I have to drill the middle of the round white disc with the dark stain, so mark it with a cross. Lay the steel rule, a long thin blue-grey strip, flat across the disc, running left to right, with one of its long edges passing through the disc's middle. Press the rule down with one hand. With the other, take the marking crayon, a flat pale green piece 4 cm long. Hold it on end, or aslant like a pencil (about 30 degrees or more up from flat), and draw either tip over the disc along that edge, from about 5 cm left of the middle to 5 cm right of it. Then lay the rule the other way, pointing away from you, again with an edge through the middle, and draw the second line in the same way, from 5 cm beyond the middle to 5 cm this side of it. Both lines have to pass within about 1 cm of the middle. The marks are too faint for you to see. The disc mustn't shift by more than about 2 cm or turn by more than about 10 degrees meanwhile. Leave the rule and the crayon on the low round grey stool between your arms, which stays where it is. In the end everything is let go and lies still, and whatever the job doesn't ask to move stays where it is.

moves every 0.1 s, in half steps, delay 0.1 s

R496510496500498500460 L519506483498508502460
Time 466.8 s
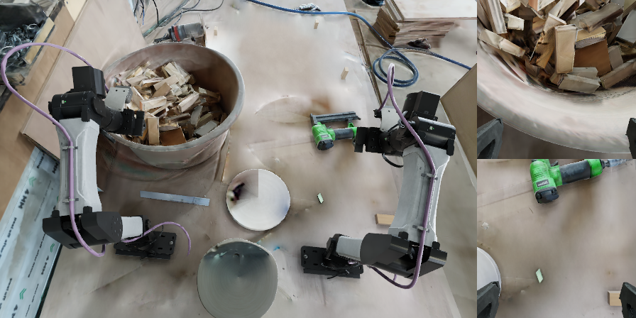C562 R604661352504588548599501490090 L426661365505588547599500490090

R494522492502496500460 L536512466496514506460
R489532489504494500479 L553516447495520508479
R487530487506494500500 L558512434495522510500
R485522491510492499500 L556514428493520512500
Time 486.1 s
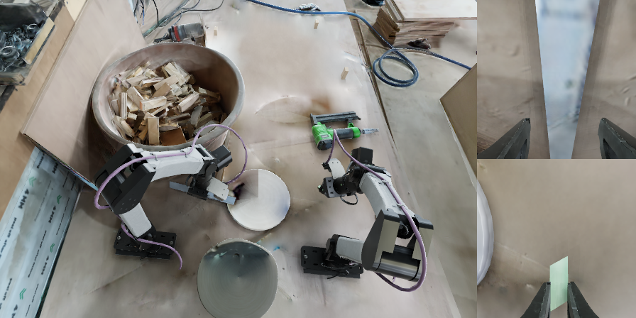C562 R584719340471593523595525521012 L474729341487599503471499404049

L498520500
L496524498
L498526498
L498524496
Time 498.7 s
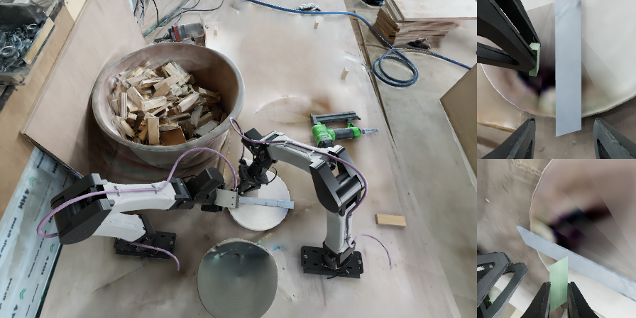C562 R511721337457583465589546501012 L498723333551581527490537408042

L500502502500500500460
L502504502500500500460
L504510504500500500480
L506516506
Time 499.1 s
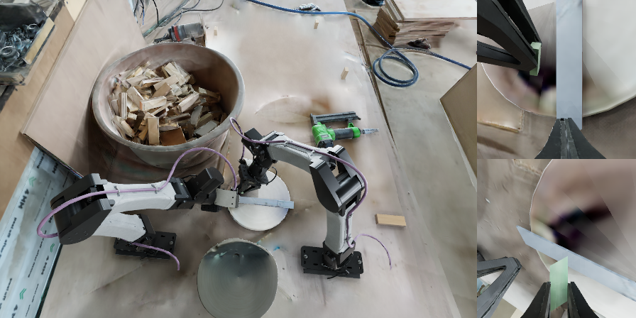C562 R511721337457583465589546501012 L498723333552581527490537408000

L508526507
L509534509
R502506496 L507534510
R502510494 L507532510
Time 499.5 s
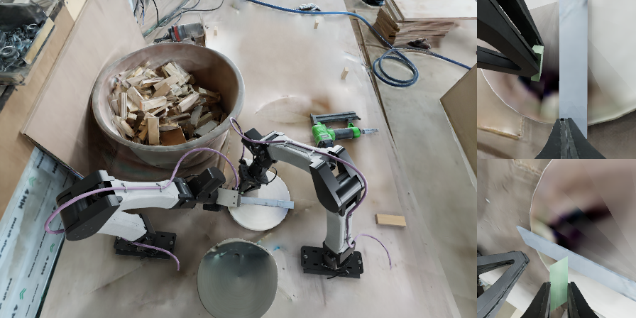C562 R511721337457583465589546501012 L500725335552581528491537408000

R503514490 L504528506
R503514492 L504526504
R502512494 L494532496498502506500
R500508496502502502490 L483536491495502510500
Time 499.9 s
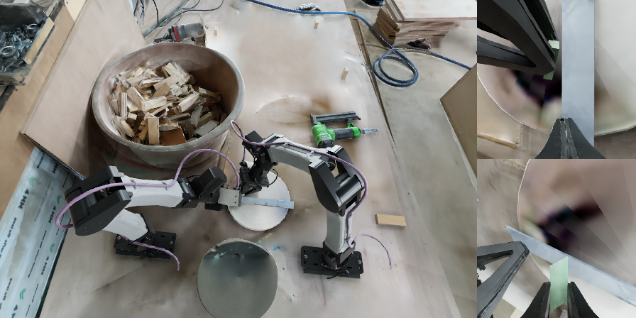C562 R512723336458583464589545500012 L501728336552581528491537408000

R498504498 L479536487495502510500
R498502500 L477536485493500512500
R498500502 L473540484493500514500
R500502500 L469544480491500517500
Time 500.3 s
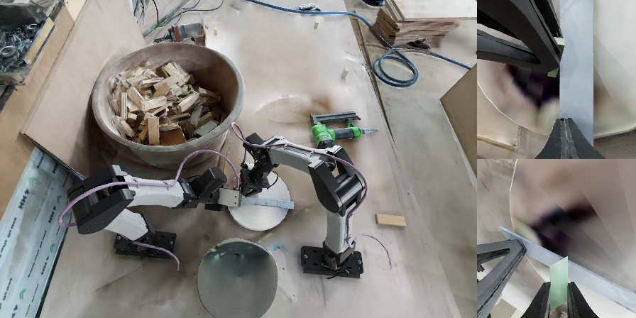C562 R513724335457583465589546499012 L501729336552581528490537408000

R502504500 L465548478489500519500
R502506500 L460552476489500521500
R504508500 L460552476489500521500
R506510500 L460552476489500521500
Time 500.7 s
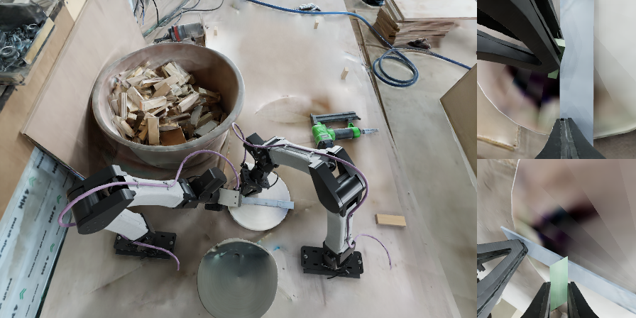C562 R512724335456583465588547499012 L501729336552581528491538408000

R508510499 L460552476489500521500
R506510500 L460552476487500521500
R506510500 L460552476487500521500
R506510500 L460552476487500521500
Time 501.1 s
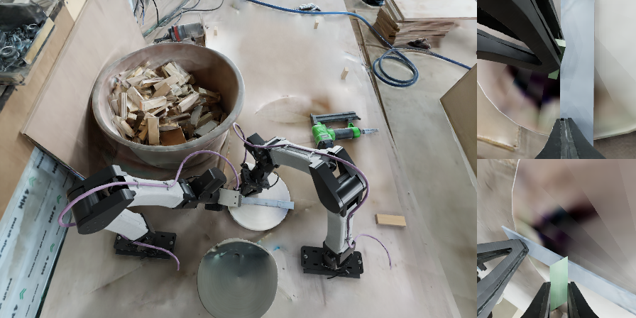C562 R512724335455582465588548499012 L501729336553580528491538408000

R506510500 L460552476487500521500
R506510500 L460552476489500521500
R506510500 L460552476489500521500
R506510502 L460552476489500523500
R510510501 L460552476487500523500
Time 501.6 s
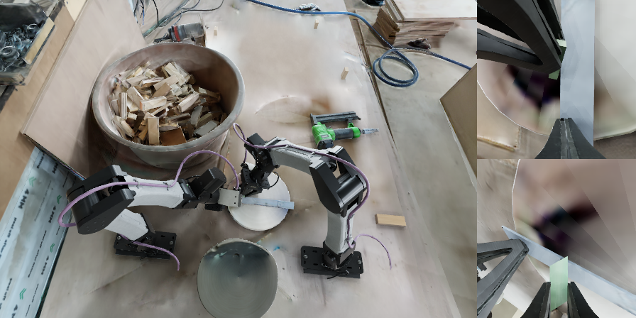C562 R512725335455582465588548499012 L501729336553580528491538408000

R512510499 L460552476487500523500
R518510499500500496490 L460552476487500523500
R524510498 L460552476487500523500
R532510496500504494490 L460552476487500523500
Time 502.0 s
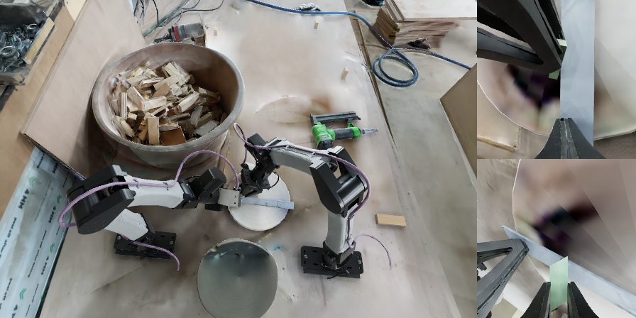C562 R513725335454582466587549499012 L501729336553580528491538408000

R538512496499504492490 L460552476487500523500
R546512495499506490490 L460552476487500523500
R548512495499504490490 L460552476487500523500
R552512493499504490490 L460552476487500523500
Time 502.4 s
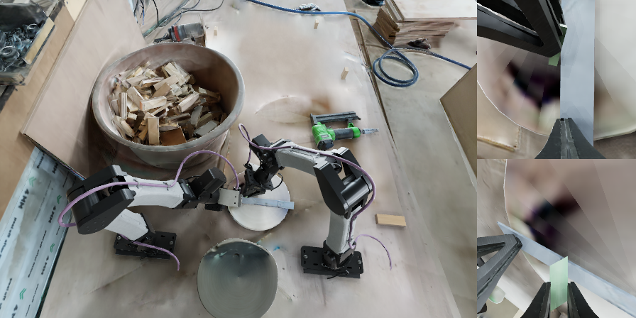C562 R515725335451581467586551497012 L501729336553580528491538408000

R554512493499504490490 L460552476487500523500
R554512491497504488490 L460552476487500523500
R554512491497504488490 L460552476487500523500
R553512489497504488490 L460552476487500523500
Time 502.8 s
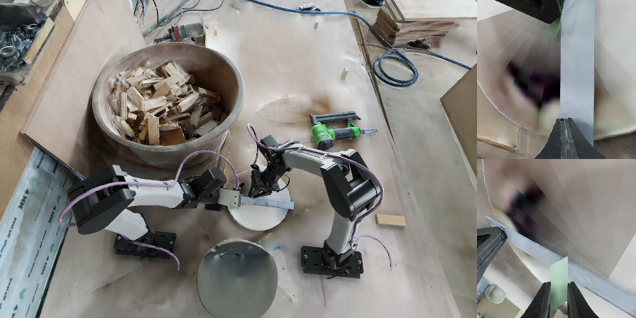C562 R521725334450580468586552495012 L501729336553580528491538408000

R555512486497504488490 L460552476487500523500
R557512486499504486490 L460552476487500523500
R555512486497504488490 L460552476487500523500
R555512486497504488490 L460552476487500523500
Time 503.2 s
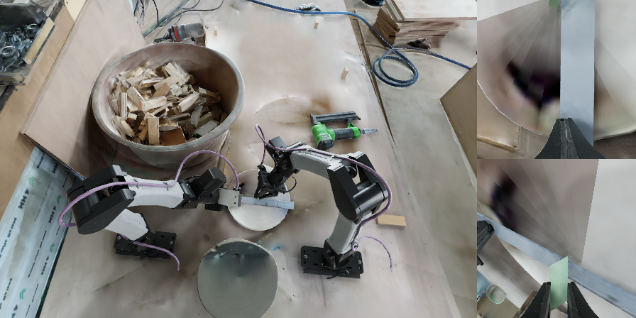C562 R526725334449580470585552493012 L501729336553580528491538408000

R555512486497504488490 L460552476487500523500
R555512484497502486490 L460552476487500523500
R555512484497502486490 L460552476487500523500
R557512484495502486490 L460552476487500523500
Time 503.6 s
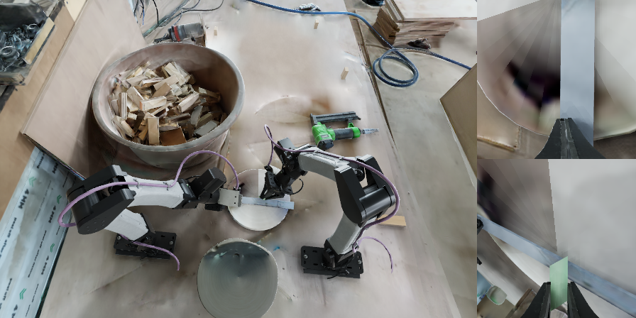C562 R531725333447580472585552491012 L501729336553580528491538408000

R559512482495504486490 L460552476487500523500
R557512482495502486490 L460552476487500523500
R553512483495502484490 L460552476487500523500
R547512483493500484490 L460552476487500523500
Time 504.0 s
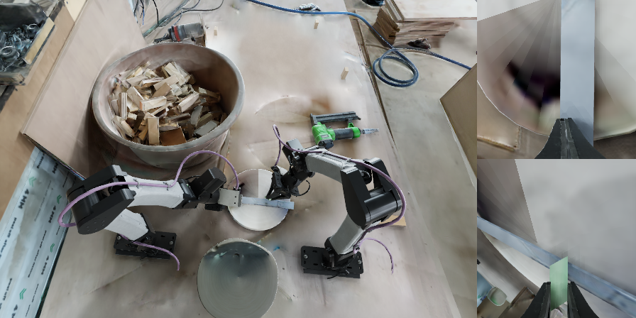C562 R537725333446580474584553489012 L501729336553580528491538408000

R537512484493500486490 L460552476487500523500
R537512482493500486490 L460552476487500523500
R539512481493500486490 L460552476487500523500
R543512481493502486490 L460552476487500523500
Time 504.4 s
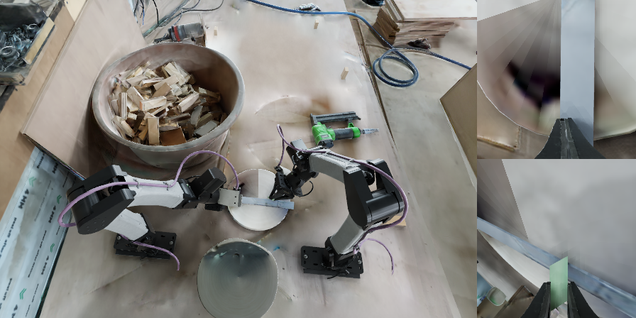C562 R539725333446580475584553488012 L501729336553580528491538408000

R541512481493502486490 L460552476487500523500
R535512482493500484490 L460552476487500523500
R529512482493498484490 L460552476487500523500
R527512482493498484490 L460552476487500523500
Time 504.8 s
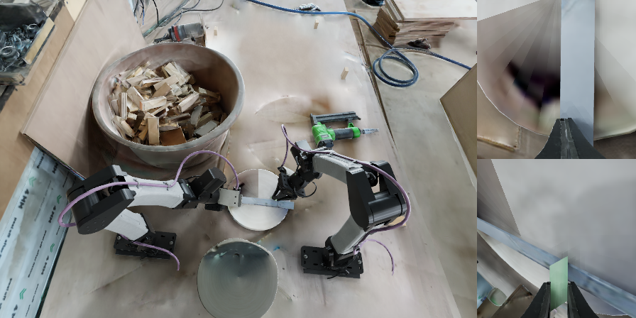C562 R542725332445580476584553487012 L501729336553580528491538408000

R527512482493500484490 L460552476487500523500
R527512482491500485490 L460552476487500523500
R525512484493500486490 L460552476487500523500
R523512485493500486490 L460552476487500523500
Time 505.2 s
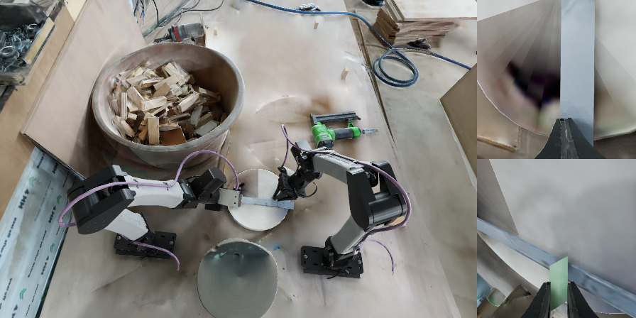C562 R542725332446581476584552487012 L501729336553580528491538408000

R521512485493500486490 L460552476487500523500
R521512485493500486490 L460552476487500523500
R515504491493498486490 L460552476487500523500
R510494497493498486490 L460552476487500523500
R512480501493498486490 L471536482491500517500
R510466507493500490490 L481520489495500512500
R527442520496500496490 L490502495497500508500
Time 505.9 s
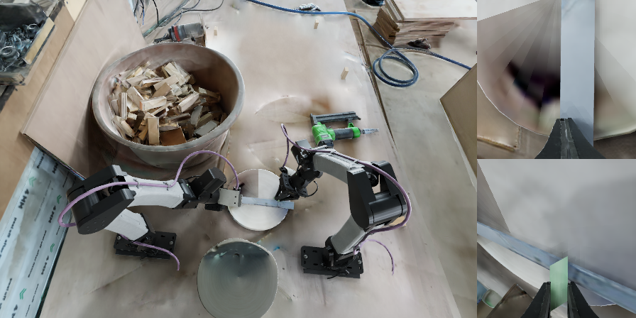C562 R544724332451583474587547487012 L501729336553580528491538408000

R540418530 L500482500498500504500
R560424536498494504490 L508460497493500512500
R570442530498484506490 L518436497489498519500
R561462516496480506490 L520436495489498523500
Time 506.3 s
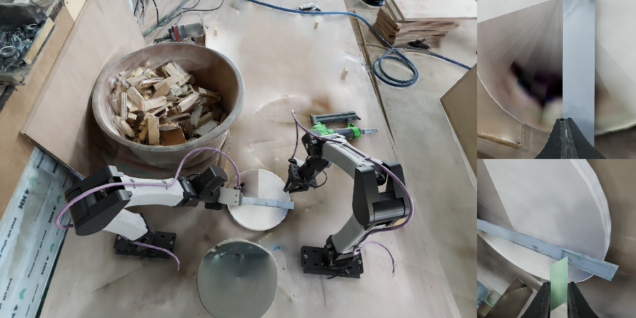C562 R553716338454585475589544486012 L502725337551582527490536407000

R563478512494476506490 L517466485484496531500
R565480516494474506490 L514502473479492541500
R560478522499476508490 L512524475477492546500
R535480514499482508490 L524530474475490550500
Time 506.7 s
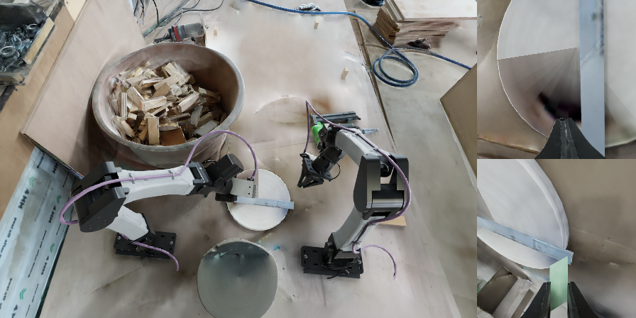C562 R565714341456585470590543492012 L511714337545587522486531406000

R508480501499486508490 L533526476473488554500
R494482496499492508490 L541522475475488554500
R488482501499496508490 L531522476477488552500
R488484505501498508490 L506526474479490549500
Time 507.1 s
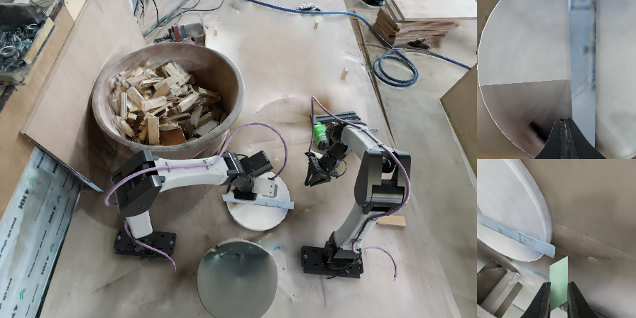C562 R570714342458585467590543497012 L523715335528595512484517403000

R488484507501498508490 L485524479484490539500
R488486507501500508490 L477532479488492535500
R488490505499500508490 L477536479490494533500
R490496501498502506490 L489538483490496529500
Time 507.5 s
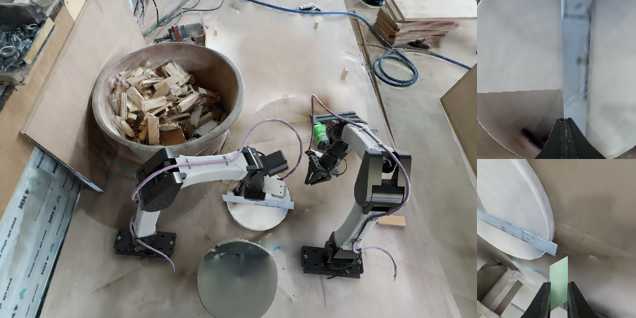C562 R570712342458584467590545499012 L526716334515599506486508401000

R492498501 L493540484492496527500
R494498500 L489536487494496524500
L491532487493498522500
L491530487493498520500
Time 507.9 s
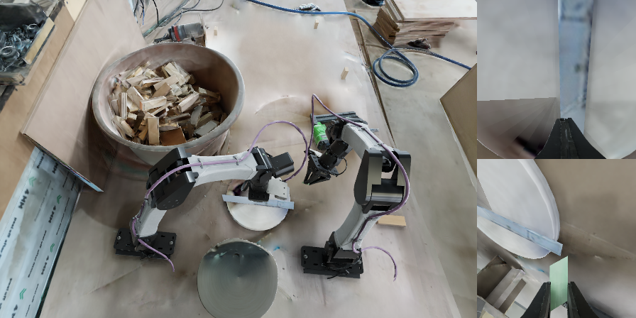C562 R569712343455583467588547498012 L527720333508600503486504401000

L493530486493498520500
L489528485493498518500
L485524485495498516500
L483520483495498514500
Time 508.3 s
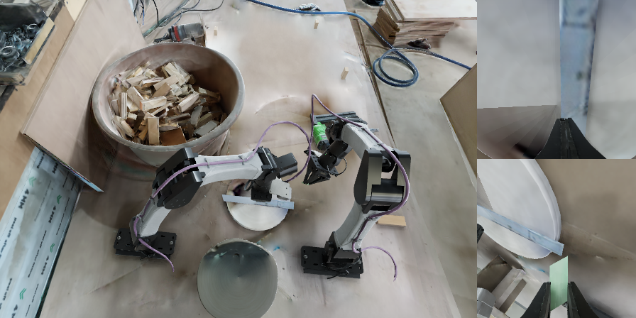C562 R568712343455583467588547498012 L529721334505600502487502401000

L483518485497498514500
L485518485497500514500
L485518485497500512500
L487516489497500512500
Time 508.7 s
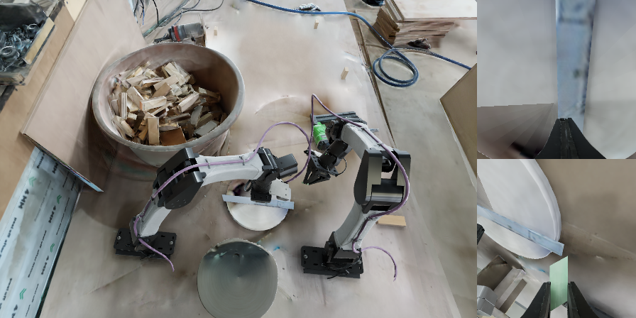C562 R568712343455583467588547498012 L528722333503600501487501401000

L490512495499498508500
L494506498
hold
hold
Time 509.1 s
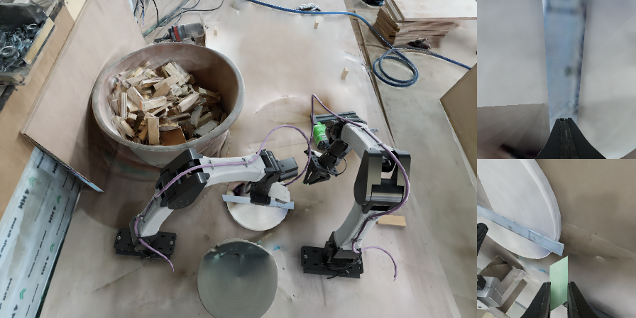C562 R568712343455583467588547497012 L527724331499600499487499401000

hold
L500500502500502500540
L500500502500502500540
L500508502500502500530
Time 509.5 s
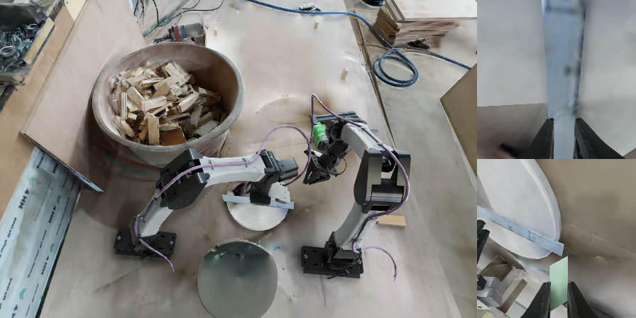C562 R568712343455583467588547497012 L526724331499600499488499401027

L500516502500500500506
L500524502
L500530502
L498534500
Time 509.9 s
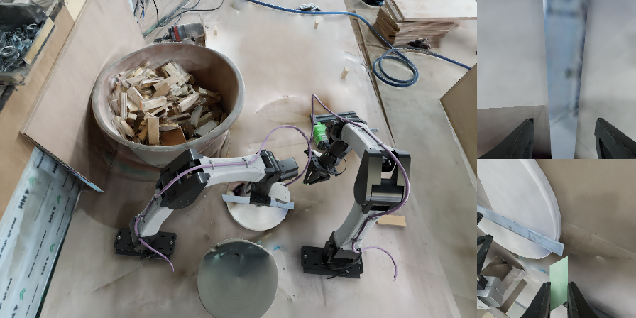C562 R568712343455583467588547497012 L527724331499600500488499401044

L496528500
L498526500
L498526500
L496524500
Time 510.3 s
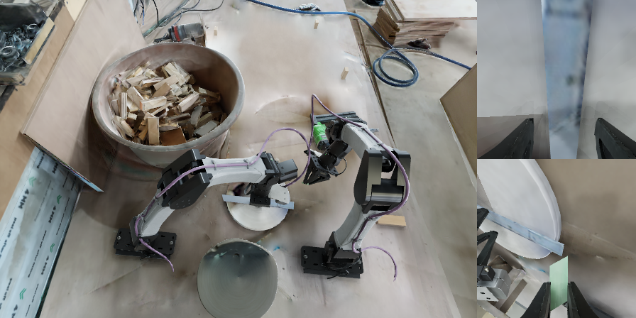C562 R568712342455583467588547497012 L527727331499600500488499401044

L494524500
L496522500
L496520500
L496518500
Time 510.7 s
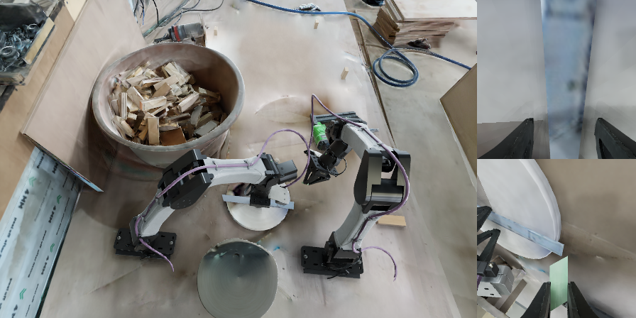C562 R568712342455583467588547497012 L527728332499600500488500401044

L494516500
L494514500
L494514500
L494514500
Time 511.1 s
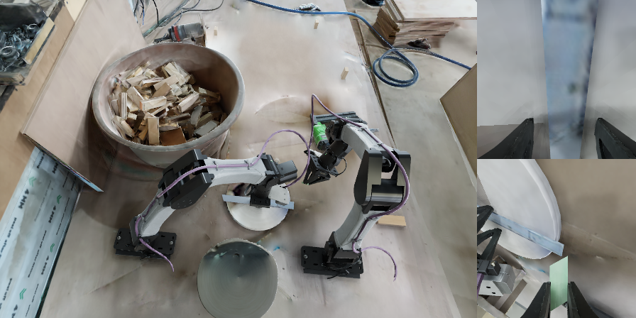C562 R568712343455583467588547498012 L527729332499600500488500401044

L494512500
L496508500
L498506500
L498506498
L498504498500502500460
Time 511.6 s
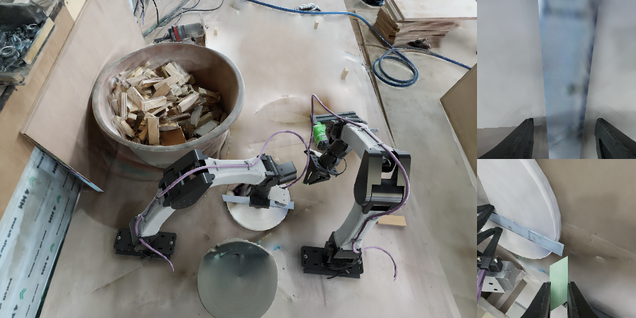C562 R568712343455583467588547498012 L527730331499600499488499401044

L498502500500502500460
L496502498498502500475
L496502496498500500475
L496502494498502500475
L496502494
L496502494
L496502494
L496502496
L494502496
L496502496
L496502494
L496490494498494502490
L496476496498488500490
L486470507498474500490
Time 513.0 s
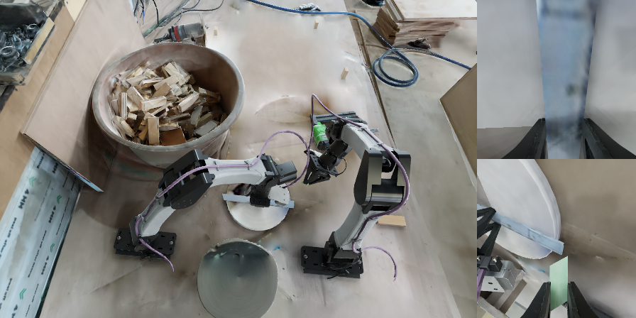C562 R568712342455583467588547498012 L527730332499600501488501401026

L481466515498462500490
L483464515498466500490
L487466515500426500490
L491466511502388498490
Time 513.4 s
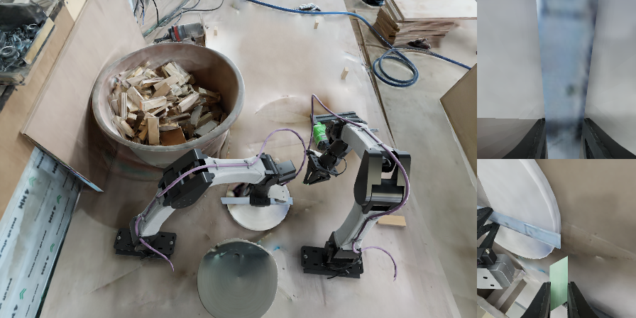C562 R568712342455583467588547498012 L526730332498600499502499400026

L499466508504358498490
L501466508504340496490
L503466508504332496490
L503466508506328496490
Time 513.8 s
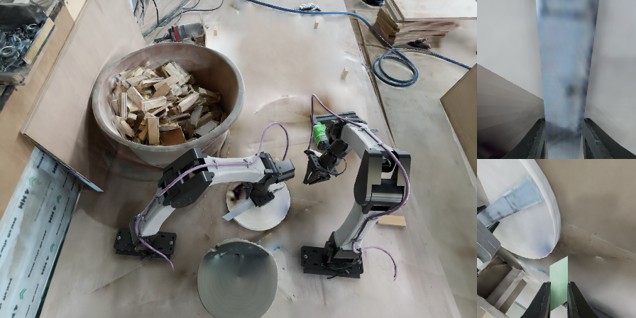C562 R568712342455583467588547498012 L524730332496600498561501421026

L499468516504360496490
L493468522504398496490
L492470527504430494490
L494470524504454494490
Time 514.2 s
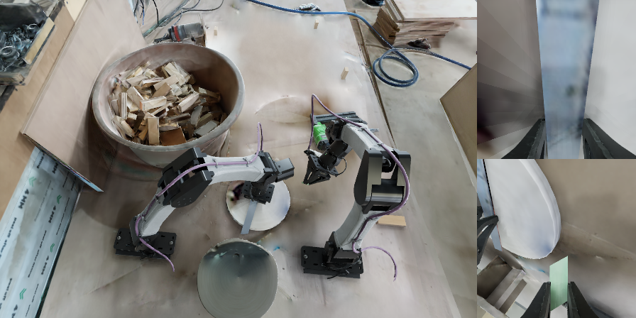C562 R568712342455583467588547498012 L524730333496600498596503472026

L497476516504470494490
L499482512504480496490
L499484510504486496490
L499488510504490496490
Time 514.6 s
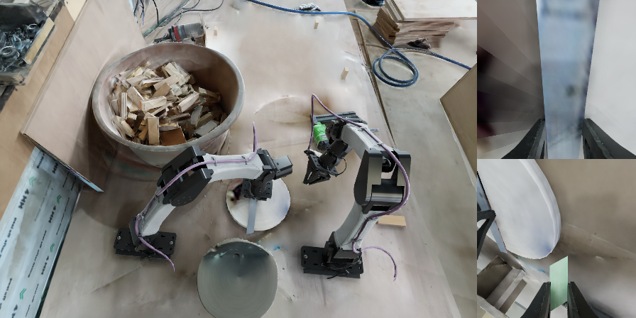C562 R568712342455583467588547498012 L524730334496600497599503486026

L499492510506492496490
L499492510506494496490
L499492510504494496490
L499492510504494496490
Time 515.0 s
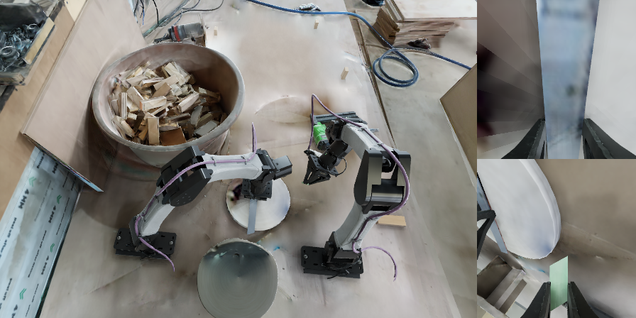C562 R568712342455583467588547498012 L524730334497600497599503487026

L499492510504494498490
L499490510504494498490
L499492510504494498490
L499490510504496498490
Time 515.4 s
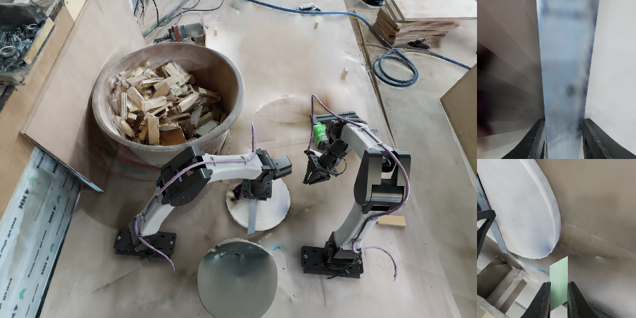C562 R568712342455583467588547498012 L524730334497600497599502488026

L499492510
L499492510
L499492510
L499492510
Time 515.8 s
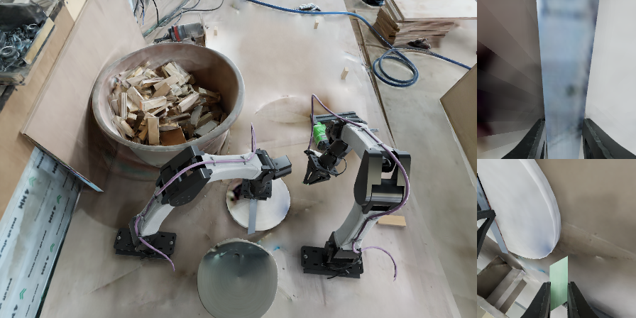C562 R568712342455583467588547498012 L524730334498600497599502489026

L498492506
L498492504
L500492502
L500492500
